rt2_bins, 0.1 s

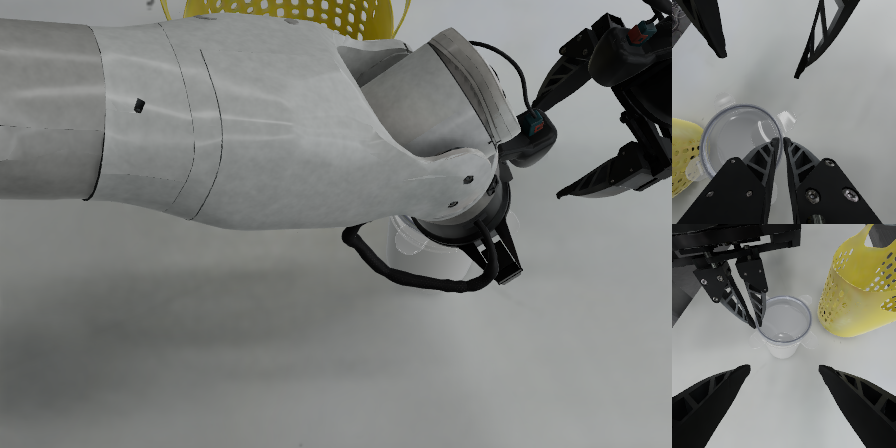R 456 -194 186, -10 57 -82, 98 18 0, 82. L 396 -115 164, 16 -31 -94, -90 -44 -1, 5. Camera 98 11 809, 42 -1 -91, -2 -100 0

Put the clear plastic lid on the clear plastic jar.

0 128 128 128 128 128 128 0 128 128 127 128 128 128 255
